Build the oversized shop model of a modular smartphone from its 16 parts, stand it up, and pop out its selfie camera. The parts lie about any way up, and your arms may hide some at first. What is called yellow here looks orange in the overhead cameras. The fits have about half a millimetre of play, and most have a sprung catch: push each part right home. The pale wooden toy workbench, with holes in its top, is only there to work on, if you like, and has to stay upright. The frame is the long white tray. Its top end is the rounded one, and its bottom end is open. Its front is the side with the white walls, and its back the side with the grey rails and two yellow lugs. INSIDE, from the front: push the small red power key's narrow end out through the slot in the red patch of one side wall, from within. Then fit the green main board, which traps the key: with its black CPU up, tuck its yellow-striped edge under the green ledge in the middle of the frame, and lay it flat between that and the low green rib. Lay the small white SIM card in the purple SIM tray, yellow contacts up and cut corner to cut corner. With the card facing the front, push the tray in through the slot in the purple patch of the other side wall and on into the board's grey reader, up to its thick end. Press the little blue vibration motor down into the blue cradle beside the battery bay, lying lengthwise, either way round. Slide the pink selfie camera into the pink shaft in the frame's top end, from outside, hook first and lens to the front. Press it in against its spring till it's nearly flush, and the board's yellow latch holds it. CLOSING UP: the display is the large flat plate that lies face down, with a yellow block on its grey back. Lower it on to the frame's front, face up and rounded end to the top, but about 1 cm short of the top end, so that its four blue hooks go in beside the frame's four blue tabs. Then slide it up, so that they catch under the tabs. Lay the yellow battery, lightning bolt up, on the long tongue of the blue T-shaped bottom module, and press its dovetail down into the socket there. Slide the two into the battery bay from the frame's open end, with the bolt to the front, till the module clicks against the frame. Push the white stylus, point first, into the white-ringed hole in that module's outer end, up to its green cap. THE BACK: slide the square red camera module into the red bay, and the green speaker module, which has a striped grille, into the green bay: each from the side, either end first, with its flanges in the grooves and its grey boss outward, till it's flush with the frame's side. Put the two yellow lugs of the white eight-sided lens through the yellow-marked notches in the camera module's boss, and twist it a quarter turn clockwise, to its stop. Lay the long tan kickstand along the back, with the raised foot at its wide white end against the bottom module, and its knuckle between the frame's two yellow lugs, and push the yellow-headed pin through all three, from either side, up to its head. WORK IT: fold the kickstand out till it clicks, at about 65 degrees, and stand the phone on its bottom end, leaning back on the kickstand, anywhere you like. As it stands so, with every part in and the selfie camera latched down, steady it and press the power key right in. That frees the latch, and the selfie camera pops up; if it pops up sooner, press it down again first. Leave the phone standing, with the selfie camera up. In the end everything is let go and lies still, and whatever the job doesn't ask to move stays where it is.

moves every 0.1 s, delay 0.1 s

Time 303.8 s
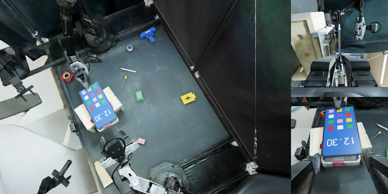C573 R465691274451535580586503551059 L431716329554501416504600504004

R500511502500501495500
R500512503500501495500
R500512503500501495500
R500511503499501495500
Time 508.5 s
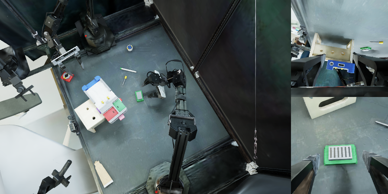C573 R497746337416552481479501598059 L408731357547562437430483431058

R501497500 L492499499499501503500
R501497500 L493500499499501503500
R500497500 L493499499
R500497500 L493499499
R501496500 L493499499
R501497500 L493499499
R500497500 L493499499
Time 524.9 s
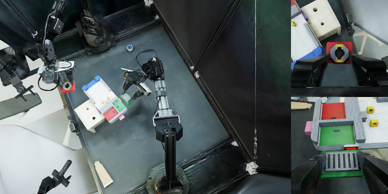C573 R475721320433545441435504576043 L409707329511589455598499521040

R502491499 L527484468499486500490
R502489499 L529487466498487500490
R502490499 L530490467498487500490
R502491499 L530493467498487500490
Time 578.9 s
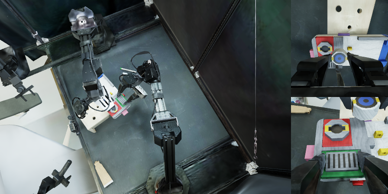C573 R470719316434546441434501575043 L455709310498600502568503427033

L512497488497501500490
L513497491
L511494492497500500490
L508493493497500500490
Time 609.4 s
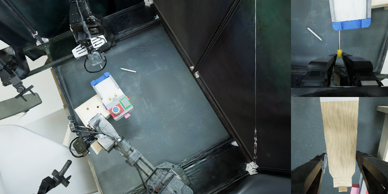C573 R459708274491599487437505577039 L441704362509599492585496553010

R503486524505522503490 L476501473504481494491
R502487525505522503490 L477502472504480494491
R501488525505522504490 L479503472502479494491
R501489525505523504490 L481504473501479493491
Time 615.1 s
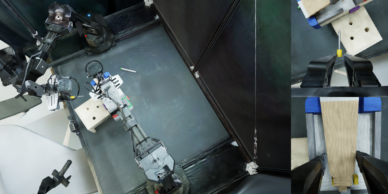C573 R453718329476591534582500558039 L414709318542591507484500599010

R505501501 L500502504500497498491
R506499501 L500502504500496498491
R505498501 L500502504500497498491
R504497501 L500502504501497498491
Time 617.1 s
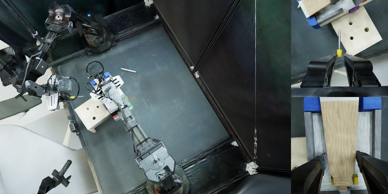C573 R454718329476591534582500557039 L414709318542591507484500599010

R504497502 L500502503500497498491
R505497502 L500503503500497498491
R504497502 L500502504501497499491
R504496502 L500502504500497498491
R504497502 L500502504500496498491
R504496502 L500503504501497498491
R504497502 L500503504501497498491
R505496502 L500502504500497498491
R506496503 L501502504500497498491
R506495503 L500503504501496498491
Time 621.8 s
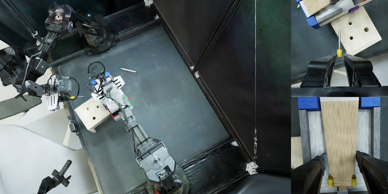C573 R455720329476591534582500557039 L414709317542591507484500599010

R500498502 L500502504501497499491
R501498502 L500502503500497498491
R501497502 L500502503500497498491
R501498501 L500502503500497498491
R500498502 L499502504500497499491
R501498502 L500503503500497498491
R500498502 L500502504500497498491
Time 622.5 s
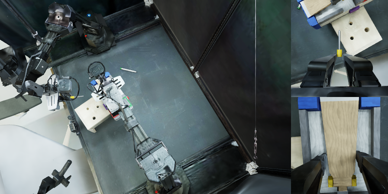C573 R455720329476591534582500557039 L414709317542591507484500599010

R500498502 L500502504500496498491
R500498502 L500502504500496498491
R501499502 L500503504501497498491
R500499502 L500502504501497498491
R500499501502501501515 L500502504500497498491
R500501501502501501515 L500502503500497498491
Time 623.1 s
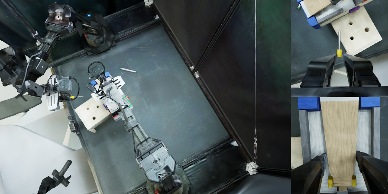C573 R455720329476591535582500557040 L414709317542591507484500599010

R500499501501500500513 L500502504500497499491
R499498500 L500502504500496498491
R499495500 L500502505501496498491
R499493501 L500503504501497498491
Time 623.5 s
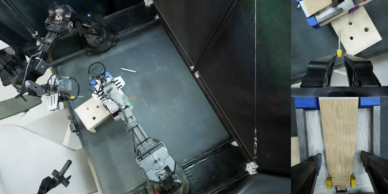C573 R455721329477591535582499557053 L414709317542591507484500599010

R498483501 L500502504500497498491
R498473502 L500502504500497498491
R500467503501498501506 L500502504500497498491
R502465502500496500506 L500502504500497499491
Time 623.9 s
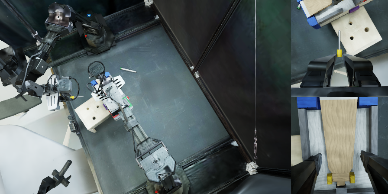C573 R456718329478591534582499557054 L414709317542591507484500599010

R508473500496491500500 L500502504500497498491
R513481499493487499500 L500502504500496498491
R516488500492484499500 L500502505501496498491
R516493498491482500500 L500502505501497498491
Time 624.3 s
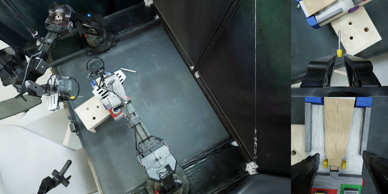C573 R459710328476594525574501567058 L414709317542591507484500599010

R514494497491481502500 L501501504500497498491
R513494496492481503500 L500502504500497498491
R513495496493481505500 L500502504500497498491
R512494497494481506500 L500502504500497498491
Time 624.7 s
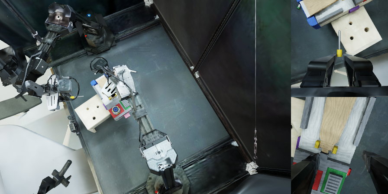C573 R466709327472596508556509583058 L414709317542591507484500599010

R510495497494482507500 L500502504500496498491
R509495496495482508500 L500502504500497499491
R509495495496482509500 L506502502501494498491
R508496496497482510500 L511502499501490498491
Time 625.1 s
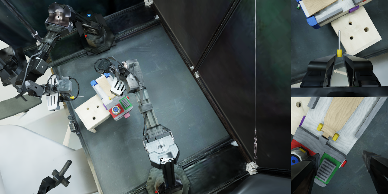C573 R471708326465593494534519592058 L414709317542591507484500599010

R508496495497482511500 L524504493501483498491
R508497494498481512500 L535505488500477499491
R507497495499482513500 L542507486500474499491
R506497495499483513500 L542509487501474499491
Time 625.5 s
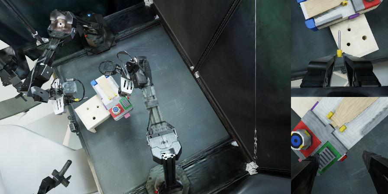C573 R475708325456588481509525597058 L421710314540591513469499595010

R503497497499489509500 L528507492501482499491
R503497496499489511500 L524509494501484499491
R503497494500486514500 L523510493500484499491
R506498493500484516500 L524513496501486498491
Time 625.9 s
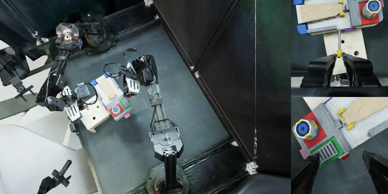C573 R476708324450582473489525596058 L431712309536591521452499588010

R506501492500485516500 L524514501501489498491
R506502491499485517500 L516511503500493498491
R505502491499486518500 L510509504501495498491
R504502491500487519500 L506502504500496499491
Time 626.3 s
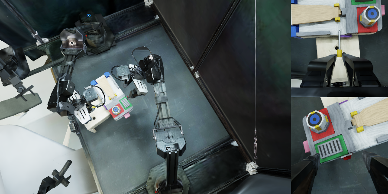C573 R479708322441572463466519592058 L438717308535591524445499584010

R504501491500488519500 L503500505500496499491
R503501491500489519500 L503498505500495499491
R503502490500490519500 L503497506500495499491
R501504492500493515500 L502496506500496498491
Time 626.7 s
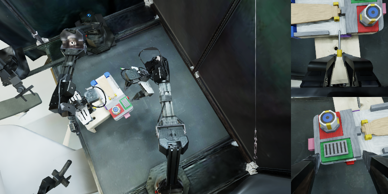C573 R480709320433559455449508586058 L438718308534591525446498584010

R498506493499496510500 L503496505500496498491
R496506494499497507500 L502496505500496498491
R496505495499498505500 L502495505499495498491
R495505496499499504500 L502496505500495498491
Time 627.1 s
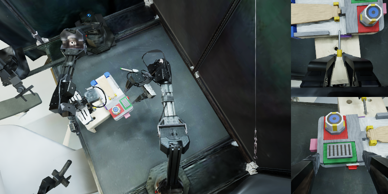C573 R480711318430552452444501583058 L438719308534591525446498584010

R494505496 L502495505500496498491
R495504496 L502496505500496498491
R496501497 L503495504499496498491
R497499498 L503496504499495499491
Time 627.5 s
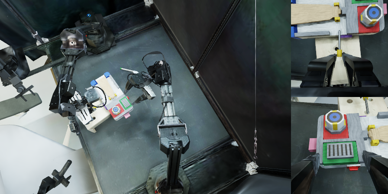C573 R480714317429551452444501583058 L438719308534590525445498584010

R497498498 L502495504499495499491
R497498498 L502495505500496498491
R497498498 L503495505500496498491
R497498498 L503495504499495498491
R497497498 L503496504499496498491
R497497498 L502496504499496499491
R497497498 L502495505500496498491
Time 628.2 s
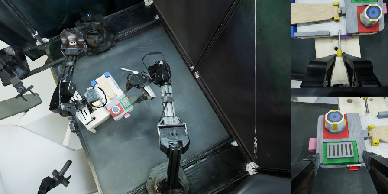C573 R480714317429551452444501583058 L438719308534591525445498584010

R497497498 L502496506500496498491
R497498498 L502495505500495498491
R497497498 L502495505500495498491
R497498498 L502495504499496499491
R497498498 L503497504499496498491
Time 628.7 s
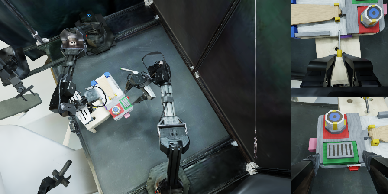C573 R480714317429551452444501583058 L438718308534591525445498584010

R497498498 L503497504500496498491
R497498498 L502496505500496498491
R497498498 L502495505500495498491
R497498498 L502495504499495498491
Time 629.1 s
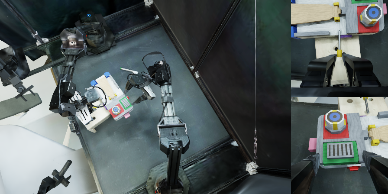C573 R480714317429551452444501583058 L438719308534591525445498584010

R496498498 L502496504500496498491
R497498498 L502496504499496499491
R498498498 L502496504499496498491
R498498499 L502496504500496498491
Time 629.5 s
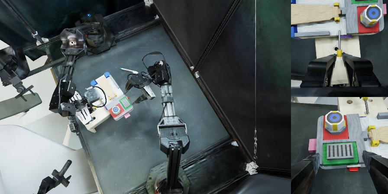C573 R479714317428550452444501583058 L438718308534591525445498584010

R498499498 L502496505500496498491
R498499498 L502496505500495498491
R498498498 L502496504499496499491
R498498499 L502497505500496499491
R495501497 L501496505500496498491
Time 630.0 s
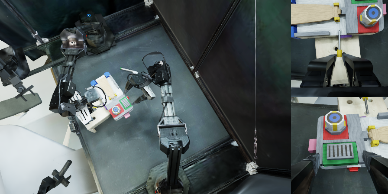C573 R479714317428550452444501583058 L438718308534591525445498584010

R493504495 L502497505500495498491
R490506493500499500496 L502496505500496498491
R489505492 L502496505500496498491
R490503492 L502496505500496498491
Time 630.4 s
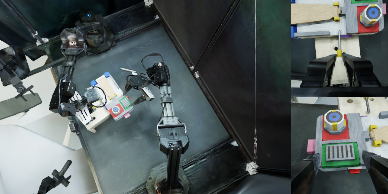C573 R478716316428549451444502583057 L438718308534591525445498584010

R492502493 L502496505500495498491
R495500495 L502496505500495498491
R494500495 L502496505500496498491
R494501495 L502496504499496498491
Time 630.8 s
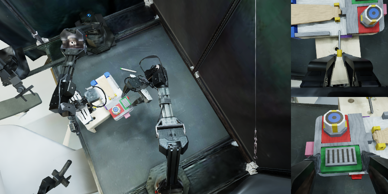C573 R476718314428549451444502583055 L438718308534590525445498584010

R494501495 L502496504499496498491
R494500495 L502495504499496498491
R495500496 L502496505500496499491
R495499497 L502495505500496499491
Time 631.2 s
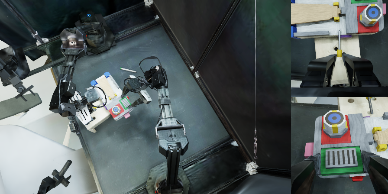C573 R475719314428550452445501583055 L438719308535591525445498584010

R495500496 L501496505500496499491
R495500496 L501495504499496498491
R495500496 L502496504499495498491
R495500496 L502496504500496498491
R495500496 L502495505500496498491
R495500496 L502495505500496498491
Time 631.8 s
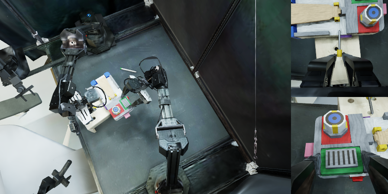C573 R475719314428550452445501584055 L438718308534591525445498584010

R495500497 L502496504499496498491
R495500496 L502496504499495499491
R495500496 L502495504499496498491
R495500496 L502496505500496498491
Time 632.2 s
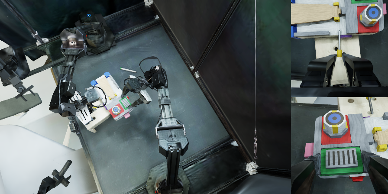C573 R475719314428550452445501584055 L438719308534591525445498584010

R495499496 L502496505500496499491
R495500497 L502496505500496498491
R495499496 L502495505499495498491
R495500497 L501495505500496498491
R496499496 L502495505500496498491
R495500496 L502495505500496498491
R495500497 L502496504499496498491
R495500496 L502495504499496499491
R495499497 L502495504499496499491
R495499497 L502495505500495499491
R495500496 L502495505500495498491
R495499496 L502495504500496498491
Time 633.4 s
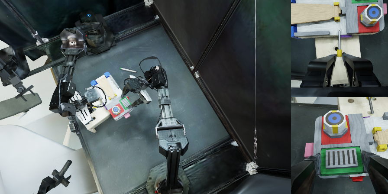C573 R475719314428550452445501584055 L438718308534591525445498584010

R495500497 L503497504499496498491
R495500496 L503497504499496498491
R496500497 L503498504500496498491
R495500496 L502495505500496498491
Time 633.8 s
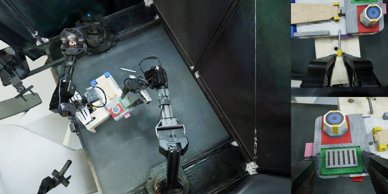C573 R475719314428550452445501584055 L438719308534591525445498584010

R496500497 L502496505500495499491
R495500497 L502495504500496498491
R495500496 L503496504499496498491
R495499497 L502497504500496498491
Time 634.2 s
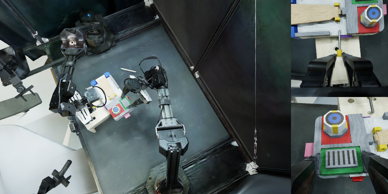C573 R475719314428550452445501584055 L438718308534591525445498584010

R495500496 L502496504500496498491
R495500496 L501496504500496498491
R495500496 L502496504500496499491
R495500496 L502498504500496499491
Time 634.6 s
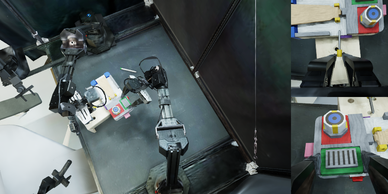C573 R475719314428550452445501584055 L438718308534590525445498584010

R495499497 L502498504500496498491
R495500496 L502498504500496498491
R495500496500497500460 L503499504500496498491
R495500496500497500460 L503500504500496498491
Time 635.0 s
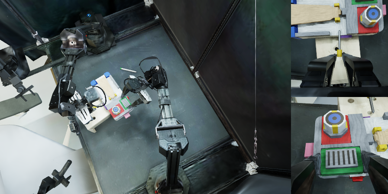C573 R475719314428550452445501583049 L438718308534591525445498584010

R496500497500498500460 L504502505500495499491
R496500497500498500460 L505504507500495499491
R496500497500498500460 L505505508501495499491
R496499498 L506503508500495499491
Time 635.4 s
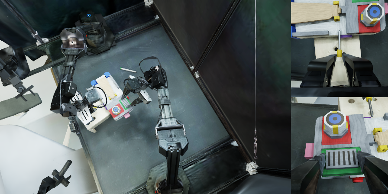C573 R475719314428550451445501583044 L439720308534591525445497584010

R496500497 L505500507500495498491
R496500498 L503499507500495498491
R496500498 L504499507500495498491
R496499497 L504499507500495498491
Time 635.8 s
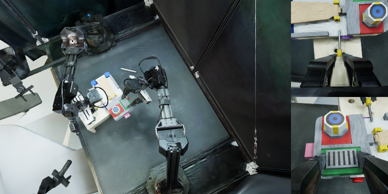C573 R475719314428550451445501583044 L439722309534590526445497583010

R496499498 L503498506500495498491
R495499497 L503498506500495499491
R496500497 L503498506500495499491
R496500498 L504498505500495498491
R496500497 L504498506500495498491
R496500498 L503498506500495498491
R496500498 L503497505500495498491
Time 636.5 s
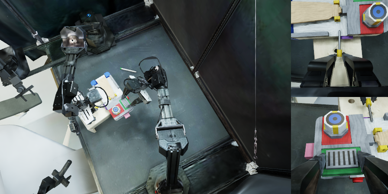C573 R475719314428550451445501583044 L440722309534591525445497583010

R496500497 L503497506500495499491
R496499497 L503498506500495498491
R496499497 L503498506500495498491
R496500498 L503498506500495498491
R496499498 L503497505500496498491
R496500498 L503498506501496499491
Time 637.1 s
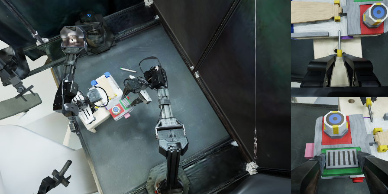C573 R475719314428550451445501583044 L440722309534591525444498583010

R496500497 L503497505501496499491
R496500497 L502499506501495498491
R496499497 L503498505500496498491
R496500498 L502499504500496498491
R496499498 L503499505500496498491
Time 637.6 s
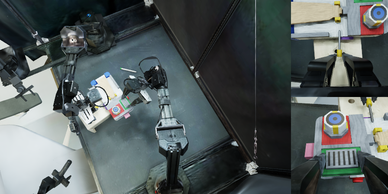C573 R475719314428550451445501583044 L440722309534591526444497583010

R496500497 L503499505500496498491
R496499498 L502497505500495498491
R496499497 L502497505501496498491
R496500497 L503498505501496498491
